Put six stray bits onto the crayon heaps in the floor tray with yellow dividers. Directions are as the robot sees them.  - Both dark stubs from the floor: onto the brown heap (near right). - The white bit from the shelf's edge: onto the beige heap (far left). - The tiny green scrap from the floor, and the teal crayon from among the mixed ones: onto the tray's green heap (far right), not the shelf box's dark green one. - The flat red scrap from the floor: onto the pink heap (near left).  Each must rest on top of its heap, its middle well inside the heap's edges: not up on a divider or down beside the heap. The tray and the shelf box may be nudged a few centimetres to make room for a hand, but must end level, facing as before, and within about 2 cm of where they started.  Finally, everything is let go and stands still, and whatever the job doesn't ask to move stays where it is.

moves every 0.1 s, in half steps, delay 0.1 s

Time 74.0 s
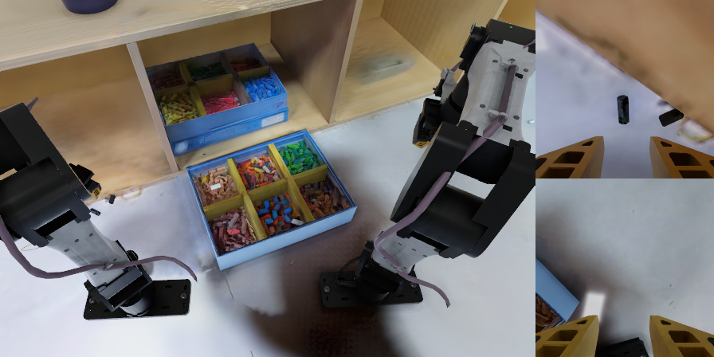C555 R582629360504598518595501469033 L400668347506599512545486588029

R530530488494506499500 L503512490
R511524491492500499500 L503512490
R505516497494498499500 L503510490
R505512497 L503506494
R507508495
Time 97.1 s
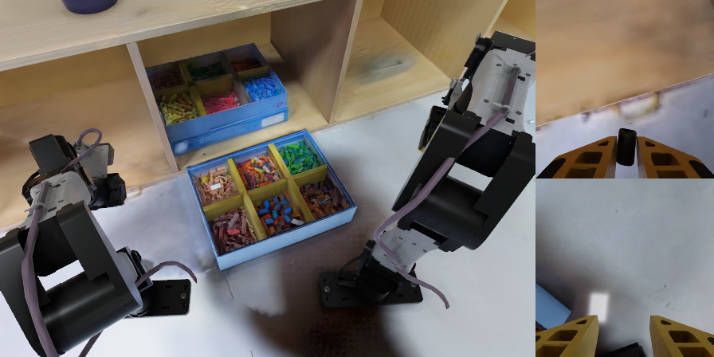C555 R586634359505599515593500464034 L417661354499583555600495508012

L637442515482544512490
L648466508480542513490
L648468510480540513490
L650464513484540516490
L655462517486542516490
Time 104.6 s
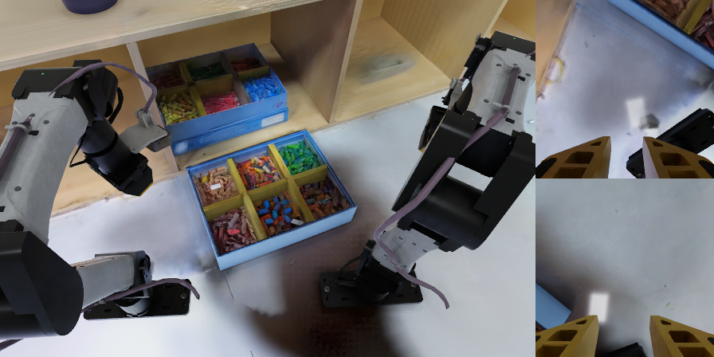C555 R586634359505599515593500464034 L439635339510599510581498441020

L502494500
L502494498
L502494498
L500494500
L500494500
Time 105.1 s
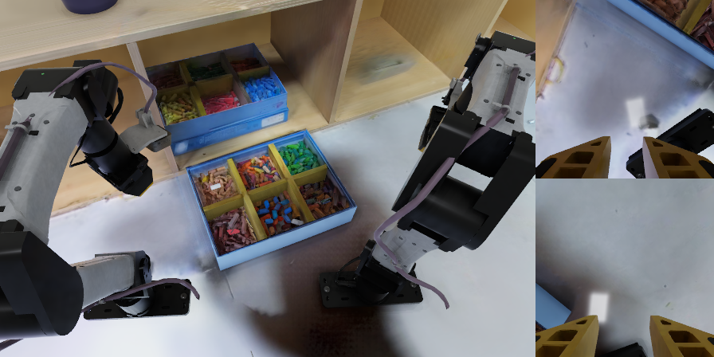C555 R586634359505599515593500464034 L439635339511599510581497441020

L502494500
L502494498
L500494500
L500494500
L502494500
L502494498
L500494498
L500494500
L500494500
L500494500
L500494498
L500494500
L502496500
L500496500
L500496500
L502496498
L502496498
L500496500
L500496500
done
